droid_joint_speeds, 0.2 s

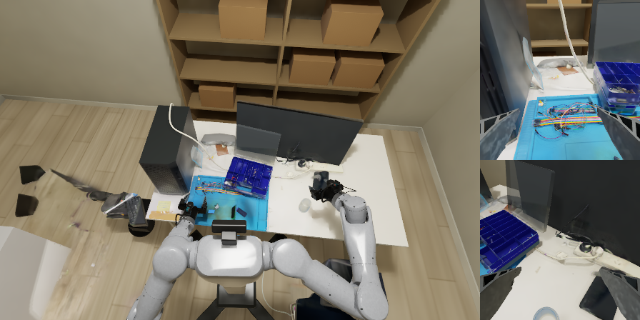R joints 13 33 -12 -119 65 32 32, 358 -398 258, 76 31 -57, 39 -92 1, 82. L joints 139 -65 -91 -135 -19 11 8, 349 196 119, 94 -14 -30, -15 -99 -1, 83. Camera -170 -42 1329, 52 1 -85, 1 -100 -1

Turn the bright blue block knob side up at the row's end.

[-0.01, 0.01, -0.01, -0.07, 0.06, 0.05, 0.04, 0.38, 0.02, 0.13, -0.06, -0.05, 0.01, 0.15, -0.09, 0.49]
